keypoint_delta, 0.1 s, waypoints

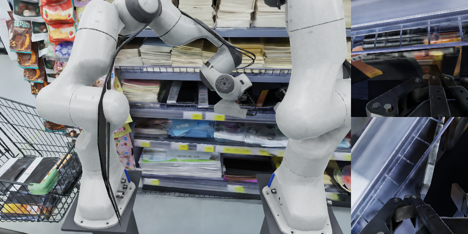R 453 635 981, -13 41 90, -54 -79 28, 48. L 262 654 1036, 31 63 72, -92 0 39, 0. Camera 700, -3 59 81, 100 5 0

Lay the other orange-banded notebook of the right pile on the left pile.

R499497499503504498498497501 L498510493503504496495504500
